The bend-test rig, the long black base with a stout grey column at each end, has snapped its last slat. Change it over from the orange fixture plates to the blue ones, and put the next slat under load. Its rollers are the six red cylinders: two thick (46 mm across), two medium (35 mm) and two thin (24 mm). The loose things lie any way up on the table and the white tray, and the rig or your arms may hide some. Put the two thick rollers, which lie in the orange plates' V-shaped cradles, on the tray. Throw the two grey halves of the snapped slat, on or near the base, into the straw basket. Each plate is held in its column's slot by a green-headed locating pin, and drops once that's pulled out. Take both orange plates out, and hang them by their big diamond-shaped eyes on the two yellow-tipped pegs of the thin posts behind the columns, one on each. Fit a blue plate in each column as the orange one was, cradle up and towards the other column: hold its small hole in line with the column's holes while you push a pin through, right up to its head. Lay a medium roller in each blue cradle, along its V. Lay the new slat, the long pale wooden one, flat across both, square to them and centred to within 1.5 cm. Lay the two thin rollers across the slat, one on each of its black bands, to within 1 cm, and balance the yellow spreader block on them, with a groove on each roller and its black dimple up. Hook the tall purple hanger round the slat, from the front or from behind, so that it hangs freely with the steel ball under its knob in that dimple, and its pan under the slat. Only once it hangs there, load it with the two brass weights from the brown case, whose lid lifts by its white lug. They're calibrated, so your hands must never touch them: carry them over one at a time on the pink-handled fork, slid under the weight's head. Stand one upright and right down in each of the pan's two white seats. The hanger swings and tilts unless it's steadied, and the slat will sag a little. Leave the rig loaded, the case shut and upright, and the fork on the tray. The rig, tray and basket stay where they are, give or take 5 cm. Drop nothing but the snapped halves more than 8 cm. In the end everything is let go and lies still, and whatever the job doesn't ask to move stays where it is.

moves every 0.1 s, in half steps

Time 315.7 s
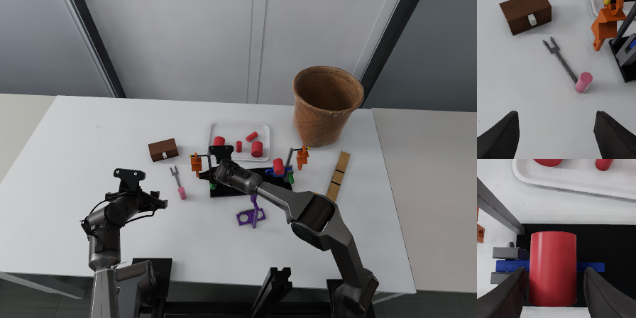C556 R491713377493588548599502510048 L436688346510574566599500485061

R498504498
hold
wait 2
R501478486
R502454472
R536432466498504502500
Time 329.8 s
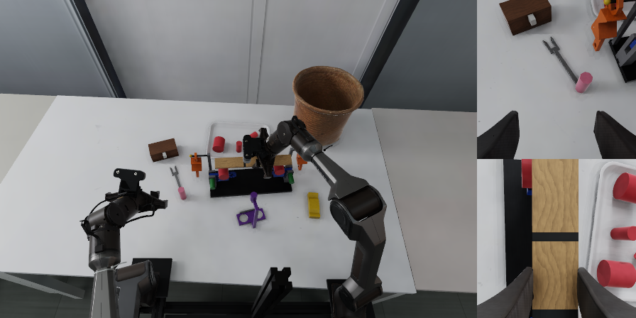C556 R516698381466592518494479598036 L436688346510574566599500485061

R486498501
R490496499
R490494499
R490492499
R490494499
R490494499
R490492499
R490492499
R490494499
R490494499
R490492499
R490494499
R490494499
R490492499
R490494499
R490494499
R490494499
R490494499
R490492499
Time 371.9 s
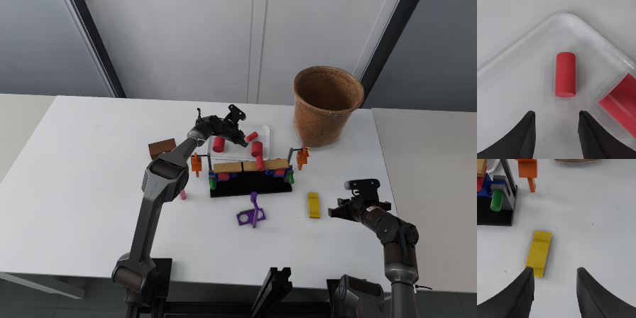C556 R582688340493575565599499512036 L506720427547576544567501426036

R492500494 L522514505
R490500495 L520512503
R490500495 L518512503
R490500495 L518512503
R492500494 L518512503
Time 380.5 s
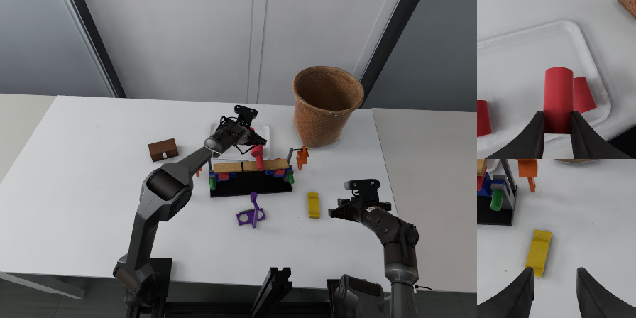C556 R582688340493575565599499512036 L511701409522579557593500464023

R492500496 L480474429500464500490
R492500496 L478478433498468500490
R492500496 L480480429500466500490
R490500497 L480482423500466500490
R490500495 L479488437500470500490
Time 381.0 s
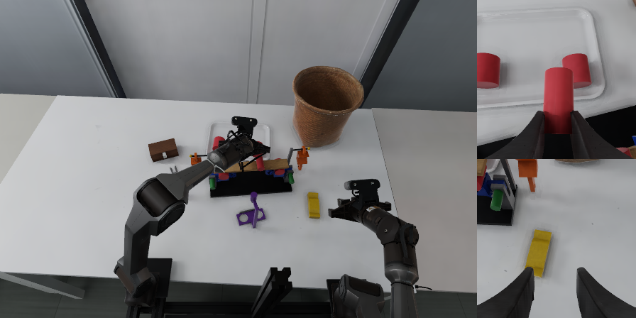C556 R582688340493575565599499512036 L509696394509579561599499486023

R490500495 L481492441502474502490
R492500496 L483496447502476502490
R492500496 L479498451502476502490
R490500497 L482498457502480502490
R490500497 L482498465502484504490
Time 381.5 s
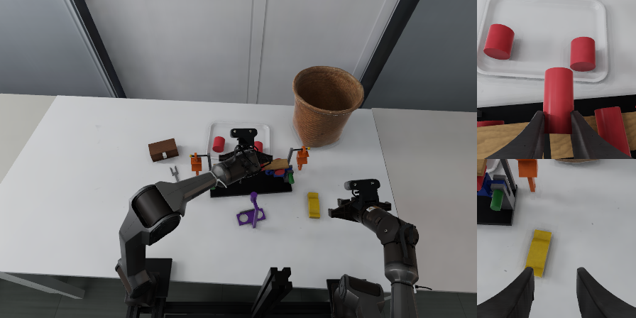C556 R582688340493575565599499512036 L509695384501578563600499500023

R490500497 L482498471502486504490
R492500496 L483498477502488504490
R492500496 L483498481500490504490
R492500496 L485500483500492504490
R492500496 L483500483500492504490
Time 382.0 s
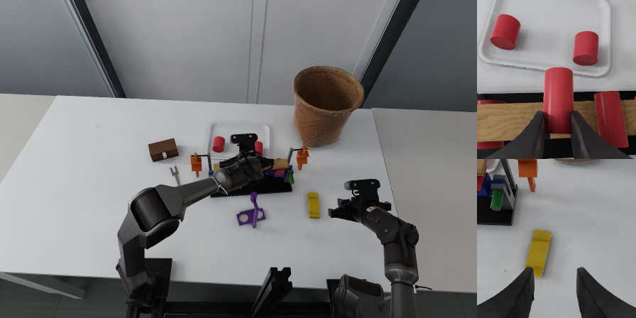C556 R582688340493575565599499512036 L509695380498577564600498505023

R490500497 L483500481502490504490
R490500497 L483498485502492504490
R490500497 L485498491500494504490
R492500496 L486498497
R492500496 L486498499
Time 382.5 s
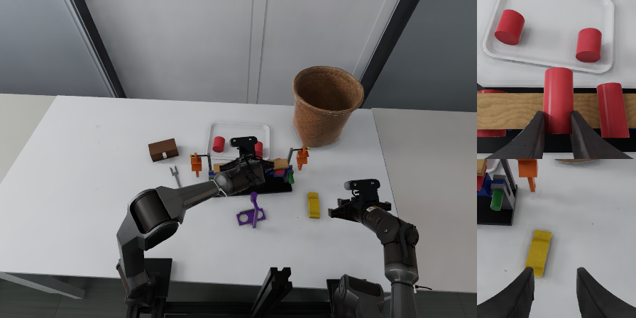C556 R582688340493575565599499512036 L508696378497577564600498508023

R492500496 L486498499
R490500497 L486498499
R490500497 L488498499
R492500494 L490498501
R492500496 L490498501
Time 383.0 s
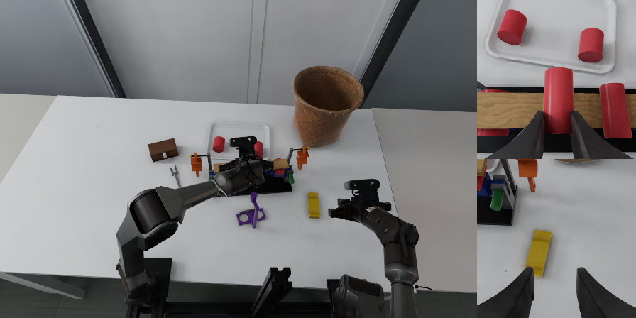C556 R582688340493575565599499512036 L508695378496577564600499508023

R490500497 L492498498
R490500497 L492498500
R492500496 L494498500
R492500496 L494500500
R492500494 L494500500
R490500497 L494500500
R490500497 L494500500
R490500497 L494500500
R492500496 L494500500
R492500496
R492500496
R490500497
R490500495
R492500496
R492500496
R490500497
R490500497
R490500497 L500512500
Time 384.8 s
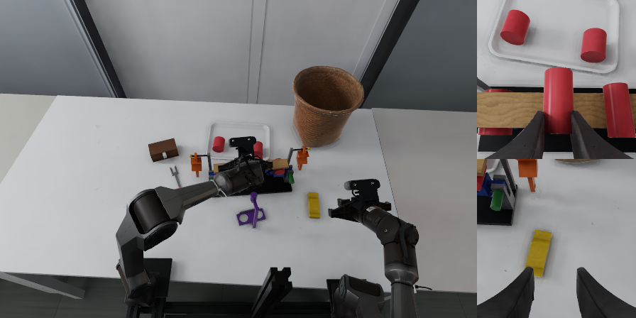C556 R582688340493575565599499512036 L507695377495577564600500509023

R492500496 L500520500
R492500496 L502524500
R492500496 L504524500
R490500497 L506524502
R490500495 L508524502
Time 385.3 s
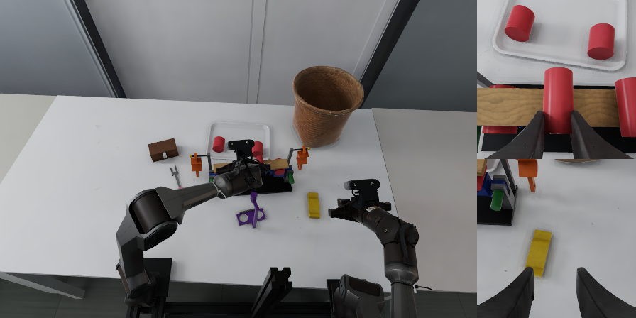C556 R582688340492575565599499512036 L505699377493577564600501509023

R492500496 L508522502
R494500496 L508522502498500498490
R494500496 L508524502
R492502496 L508520502
R492500496 L508516502
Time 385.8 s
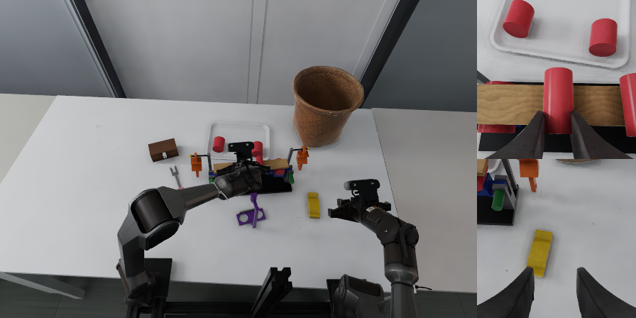C556 R581688340492575565599500512036 L505701377493577564600501510023

R494500496 L508512502498502498514
R494500496 L508510502498502498514
R494500496 L506508502500502498511
R494500496 L504508502
R494500496 L504508502
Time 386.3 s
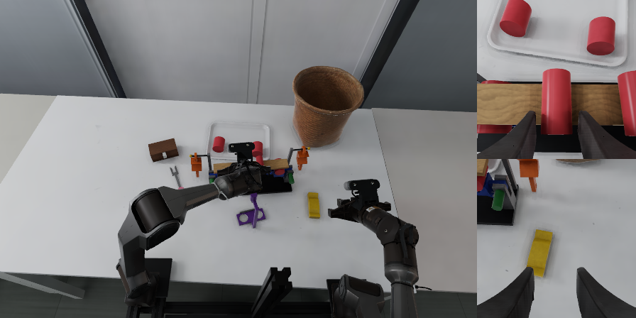C556 R581688340492575565599500512036 L506702377494577564600501509035

R494500496 L502506502
R494500496 L502506502
R494500496 L502506502
R494500498 L502504502
L502504502
L502504502
L502504502
L502504502
L502504502
L502504502
L502504502
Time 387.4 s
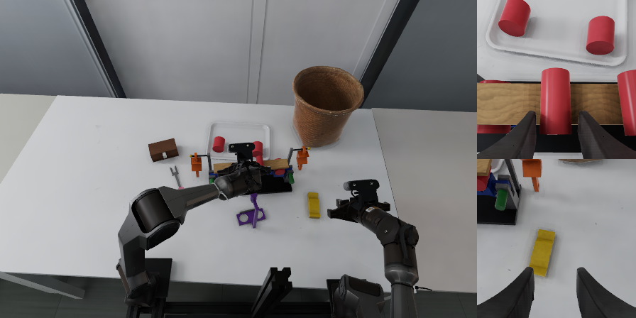C556 R580688340491575565599501513036 L506702377494577564600501508035

hold
hold
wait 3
L500498500
L500494500
L500494500500500500464
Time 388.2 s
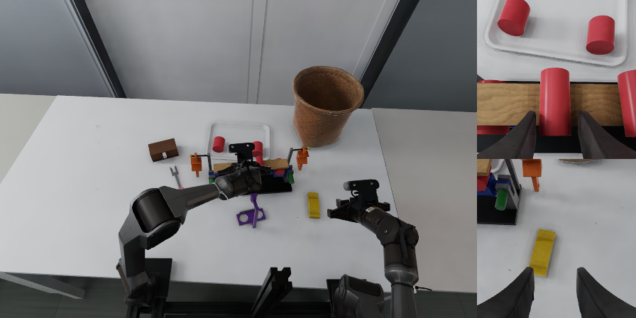C556 R580688340491575565599501513036 L506702377494577563600500508029

L500496500500500500464
L500496500500500500477
L500496500500500500478
L500496500500500500478
L500492500
L500488500
L500488500
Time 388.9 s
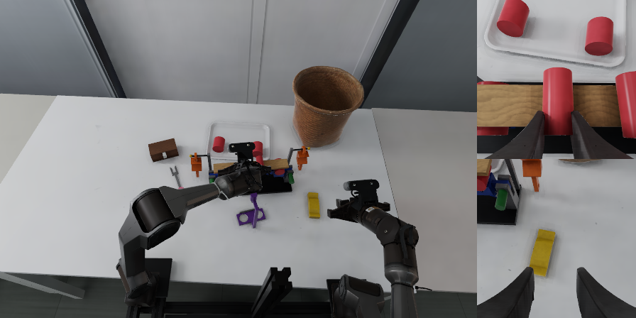C556 R580688340491575565599501513036 L506702377495577564600500508023

L500492500
L498494498
L498494498
L500494498
L500494498
L498494498
L498494498
L498494498
L498494498
L498494498
L498494498
L498496498
L498496498
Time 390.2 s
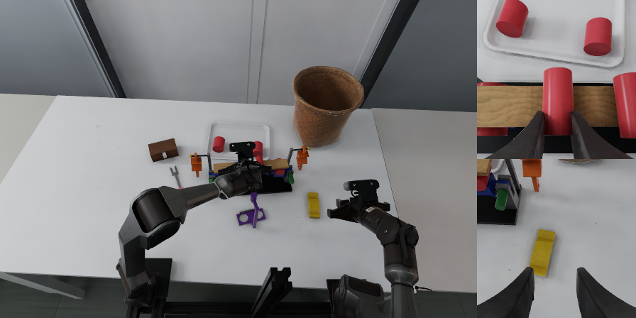C556 R580688340491575565599501513036 L507702377495577563600500508023

L498496498
L498496498
L500496498
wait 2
L500504500
L500510500
L500510500
L500508500
L500508500
L498508500500500502514
L500508500500500502514
L500508500500502500511
L500508500
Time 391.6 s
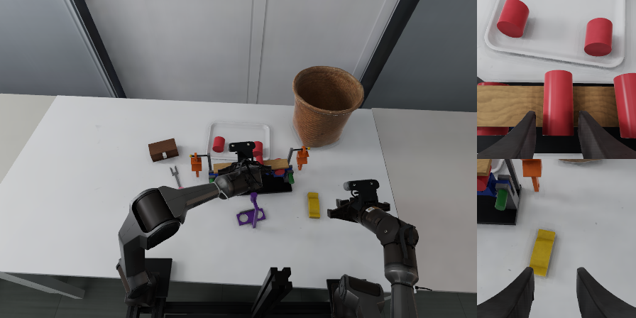C556 R580688340491575565599501513036 L506701377495577563600500508035

L500508500
L500508500
L500508500
L500508500
L500508500
L500508500
L500508500
L500506500
hold
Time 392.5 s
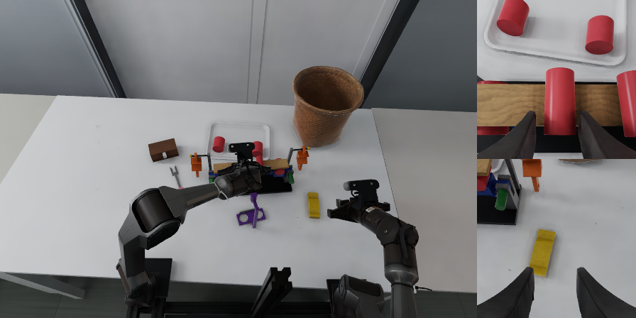C556 R580688340491575565599501513036 L506702377495577563600500508035

hold
hold
hold
R484514507500498508516 L501482484
R469528516503496518516 L502462468
R455544526503498526508 L482450461496506496500
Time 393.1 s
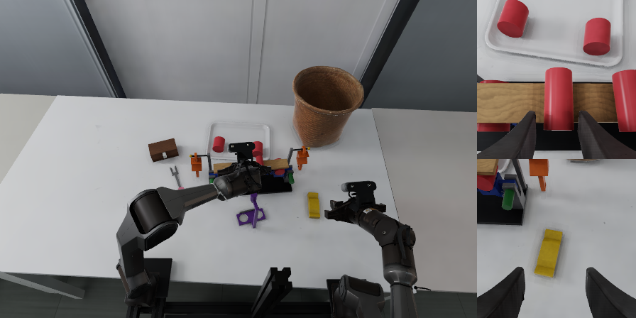C556 R577690340486574565599506514051 L506699376496577564600499507035

R450552535506502530500 L462448458489512491500
R452556539504506530500 L450454463485516489500
R468564536501512518500 L438464469487518489500
R482572533496516508500 L436470473489520487500
R490578531494520502500 L432474474491522486500
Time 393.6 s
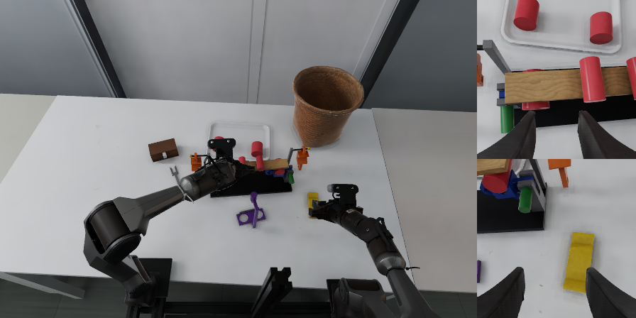C556 R568704346478572566597520511051 L493690369508581558600492498035

R497558522496518500500 L455482480493516488500
R501542518500516498500 L455482478495516490500
R501536514500512494500 L447480477497514490500
R497538512500510492500 L434476472499516490500
R501526510500508494500 L457482480500512492500
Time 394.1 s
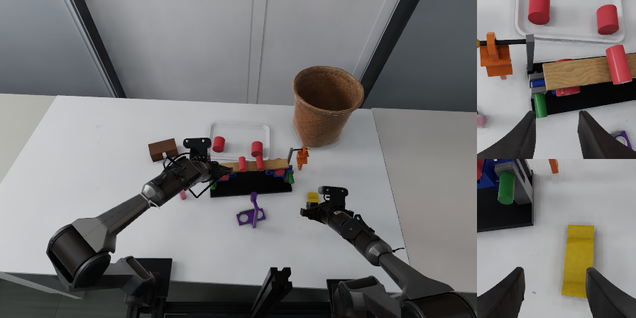C556 R567714349485574566598517503051 L480686365518582554598485490035

R502518506500508496500 L457486478502512494500
R504514504500506498500 L449486475504512494500
R502516502498506496500 L434484470506512494500
R502514500 L459486476506510496500
R504522500498506494500 L459488476508508498500
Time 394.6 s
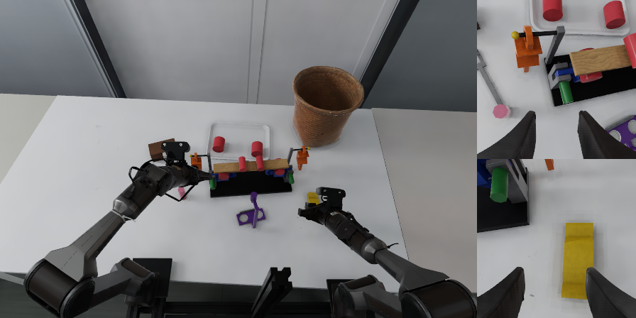C556 R566716349488574566599516500051 L468684360523580555597483484035

R506530498497506488500 L449490475508506500500
R510536497497508484500 L432492470510506499500
R510526497499506488500 L457494476506506500500
R514526495499508488500 L457500474506504504500
R514528491497508486500 L448504469506502506500
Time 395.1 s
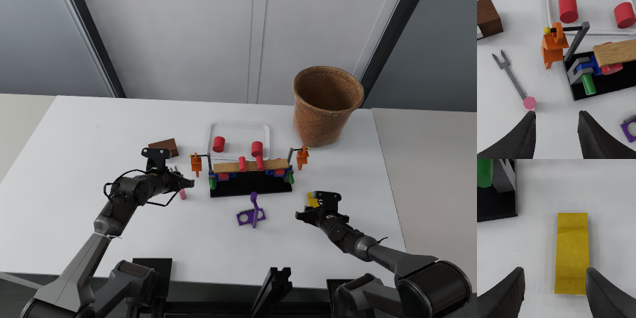C556 R567721348495575566600509496051 L455683355522577560597486483035

R516528491497508486500 L442506467506502508500
R518524491495508488500 L446510469506502508500
R516518493497506490500 L454512472506502508500
R512516493497504490500 L461512476504502508500
R510512495498502492500 L479508483502502506500
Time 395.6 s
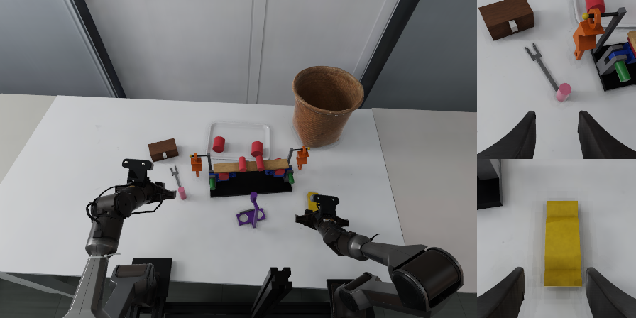C556 R569725346502576565600503493051 L442685350515576564599494484035

R510508497 L485506487502502504500
R508506498 L487506489502502504500
R508506498 L485508489
R506506500 L489508491502502502500
R506506500 L496506492502502502500
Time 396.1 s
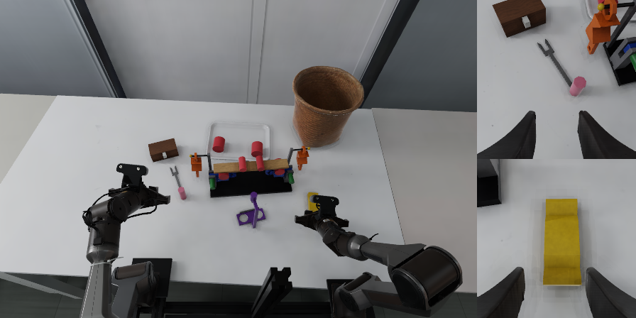C556 R569725346503577564600503493051 L438687348511575565599498485035

R506506500 L496504492
R506504500 L494504494500500502500
R506504500 L494504494
R506504500 L498504496500500500500
R506504500
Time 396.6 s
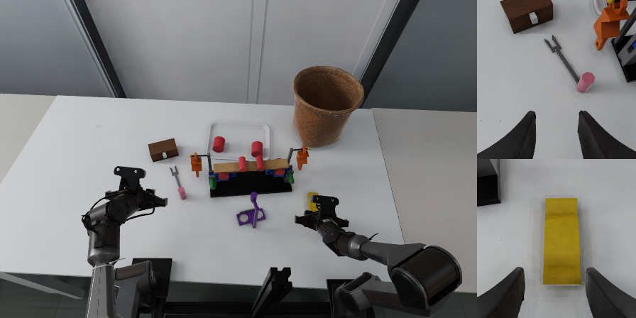C556 R569725346503577564600503493051 L436688347509576565599500486035

R506504500 L506500498
R506504500 L506498500
R506504500 L506496500
R504502500 L506496500
R504502500 L506498500
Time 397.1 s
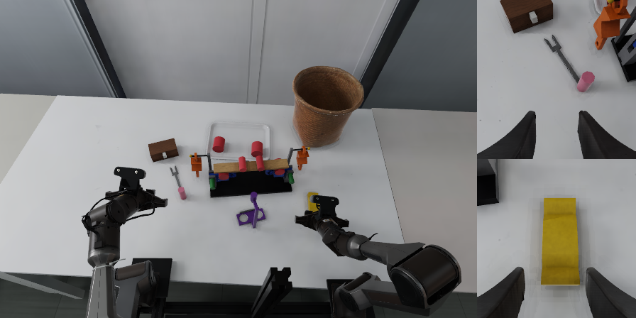C556 R569726346503577564600502492051 L436688347509575565599501486035

L506498500
L506498500
L506498500
L506498500
L504498500
L504498500
L504498500
hold
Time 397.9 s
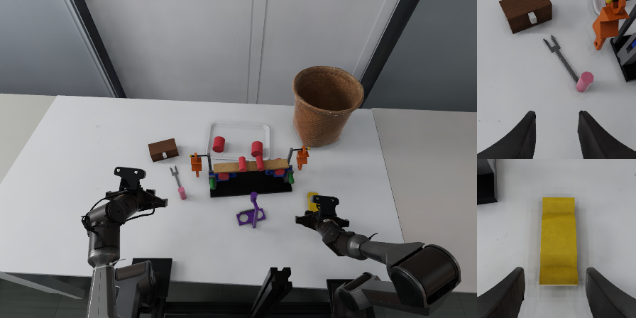C556 R570726346504577564600501492051 L436688347509575565599500486035

hold
R500506506
R501514512
R499518520
R497518524
R495510522
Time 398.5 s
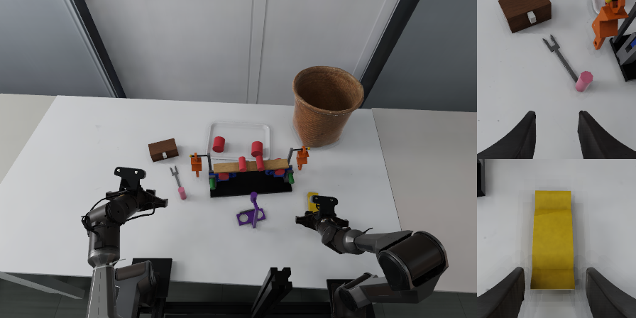C556 R571730347505578562600500492051 L436688346510575565599500485035

R493506522
R493504524
R493504524506500502500
R493500522506500504500
R493500522506500504500
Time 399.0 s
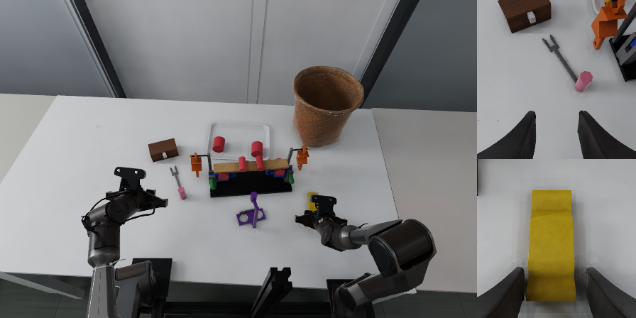C556 R571733349506578562600499492051 L436688346510575565599500485035

R493502524
R491500523
R493496518
R493494512
R493494510502498502460
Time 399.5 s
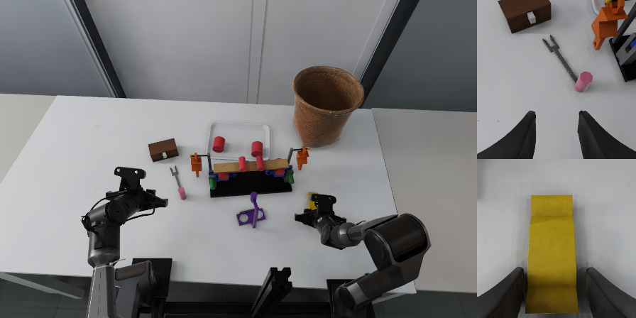C556 R571734351505577563600500491044 L436688347510575565599500485035

R493494510502498502460
R493494510502500502463
R492494508502500502465
R492494508502498502465
R490494509502498502465
R492494508
R492494508
R492494508
R492494508
R493494510
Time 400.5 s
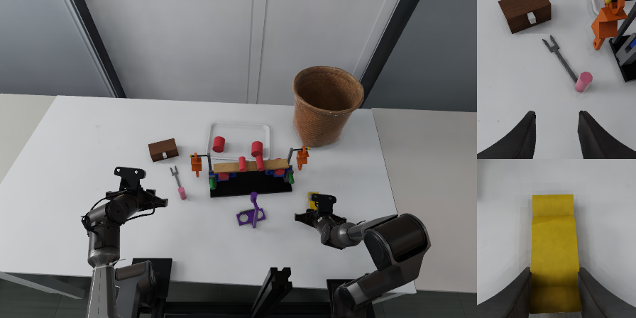C556 R571734351506577563600500491036 L436688347510575565599500485035

R492496508
R494496506
R494498504
R494498504
R496498504
R494498504
R494498502
R496498502
R496498502
R496498502
R496498502
R496498502
R496498502
R496498502
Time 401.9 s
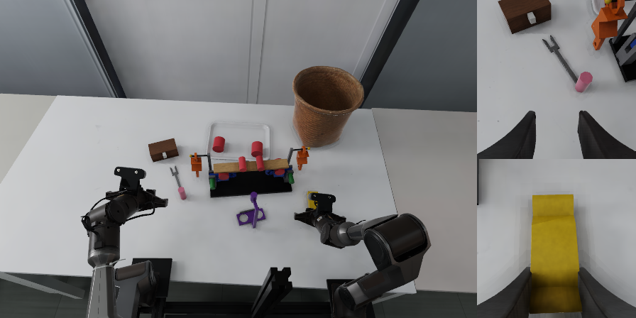C556 R571733352505577564600500492036 L436688347510575565599500485035

R496498502
R498498502
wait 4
R498484502 L511498509498498494516
R498468500 L523494519493496486516
R496448502502502504490 L538486530489490475507
R494436504502504508490 L544486540482486467500
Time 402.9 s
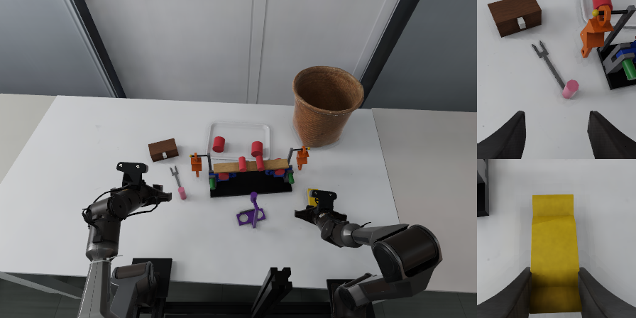C556 R570728353504576564600502492036 L441685350515576564599490488051

R479432515507508520490 L551488545478484463500
R467432524512510531490 L555488545478484461500
R459432528514514539490 L559488545478486459500
R456432530514514543490 L561488545478486459500
R456434530513514545490 L561488545476486459500
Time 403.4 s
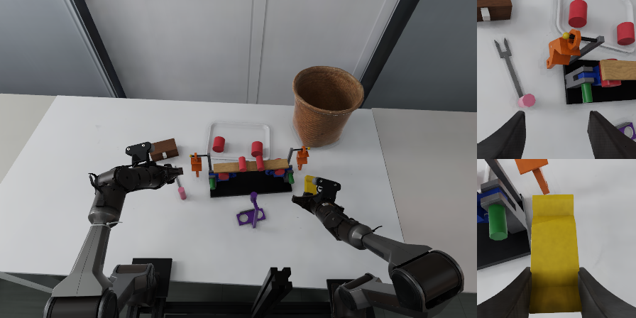C556 R563714358493570571596525485036 L452682360531578554593463501051

R455438528509516546490 L563488545476486457500
R454438529507514546490 L563486545476486457500
R454436529504510544490 L563486545476486457500
R448436529501512548490 L563486545476486459500
R446436531501510548490 L563486545476486459500
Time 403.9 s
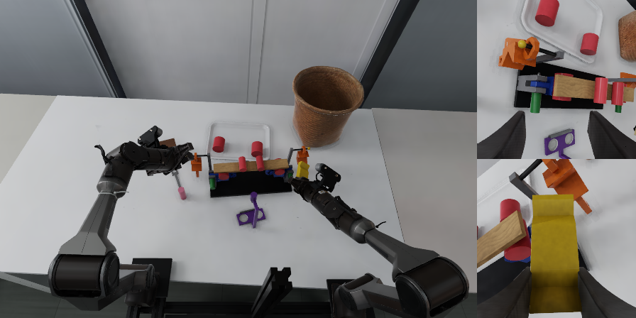C556 R553702365479563574581554477036 L464678370548574547578439517051

R457450522500506536490 L563486545478486459500
R467466514498504528490 L563484545476486457500
R472476510497502522490 L565484545476488457500
R475478511497502520490 L564484543476488457500
R463466522496504528490 L562484543478488459500
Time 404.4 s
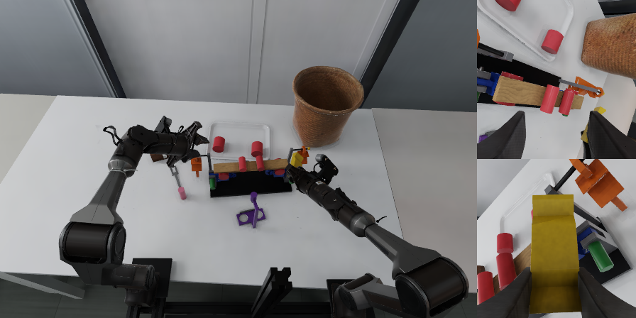C556 R547695369470559575569567474036 L477674380564565542555424535051

R450454529494504538490 L562484543478488461500
R459464522496504532490 L544490530482492473500
R455462522494502534490 L542490530484490473500
R447460527492500536490 L546488534482490469500
R453466523494498530490 L538492528487492475500
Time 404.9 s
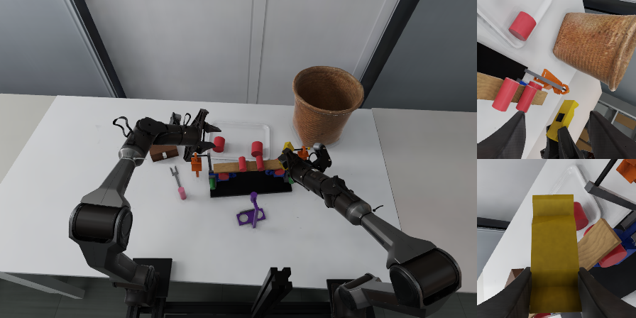C556 R538686375460553574551581469036 L487670386574554539534419547051

R451462525492498533490 L536492532487490475500
R446458529490500537490 L538490534487490475500
R453464525490500531490 L532492530487492479500
R447464525486498533490 L532492528487492479500
R440464529482498537490 L532492530487490479500
